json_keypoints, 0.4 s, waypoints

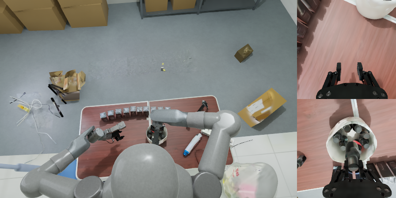R 349 -80 220, 0 0 -100, 20 98 0, 20. L 356 179 155, 20 -46 -87, -91 -41 0, 34. Camera 51 -24 1369, 43 -1 -90, -7 -100 -2
{"right": {"points": [349.3, -80.2, 340.3, 345.4, -99.7, 220.3, 353.5, -60.3, 220.4]}, "left": {"points": [331.3, 233.6, 258.5, 331.4, 167.8, 154.7, 380.1, 190.0, 154.5]}}

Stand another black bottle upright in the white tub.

{"right": {"points": [351.2, -76.9, 264.1, 345.3, -97.4, 144.8, 352.2, -64.2, 143.5]}, "left": {"points": [331.3, 233.7, 258.5, 331.1, 167.8, 154.6, 380.6, 190.3, 154.5]}}
